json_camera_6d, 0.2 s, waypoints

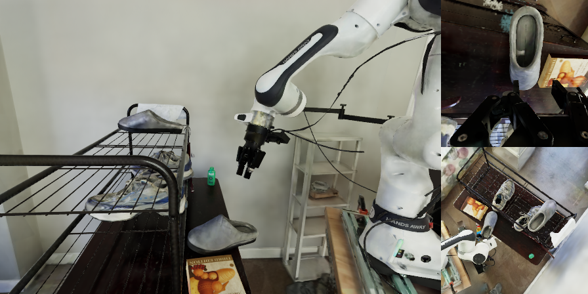R 79 94 739, -31 95 -3, 40 10 -91, 49. Camera 510, 5 -96 -27
{"arm": {"position": [0.079, 0.094, 0.739], "rotation": [0.862, 0.297, 0.410, 0.398, 0.102, -0.912], "gripper": 0.049}}

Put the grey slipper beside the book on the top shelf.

{"arm": {"position": [0.088, 0.136, 0.726], "rotation": [0.858, 0.312, 0.409, 0.389, 0.125, -0.913], "gripper": 0.049}}
